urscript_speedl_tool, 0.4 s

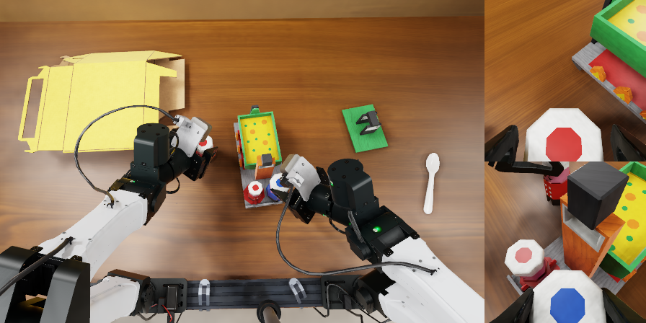R 88 676 168, -65 62 45, 58 2 81, 44. L -90 704 272, 47 62 63, 81 -2 -58, 63. Camera 791, 0 95 31, 100 0 0

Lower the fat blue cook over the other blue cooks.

speedl(in_tool([0.001, 0.003, 0.001, -0.01, -0.01, -0.02]), a=5) # right
rq_move(97) # right
speedl(in_tool([0.000, -0.001, -0.001, 0.03, 0.01, 0.00]), a=5) # left
rq_move(163) # left
